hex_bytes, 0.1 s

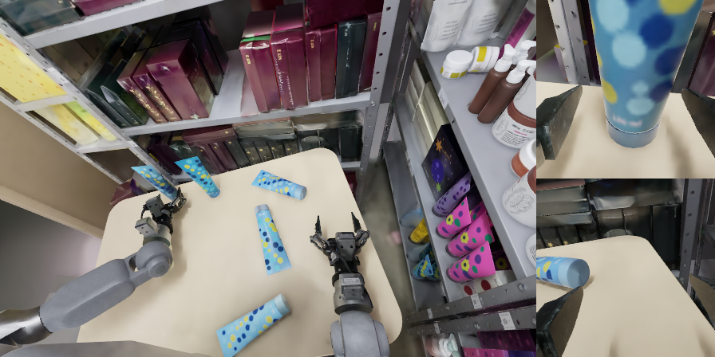R 42 640 272, -1 26 96, 100 -1 1, 88. L -543 686 447, -25 27 93, 97 0 26, 80. Camera 728, -19 82 54, 97 23 0

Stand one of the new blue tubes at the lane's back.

8008008008008008000007F28067EC800800800160
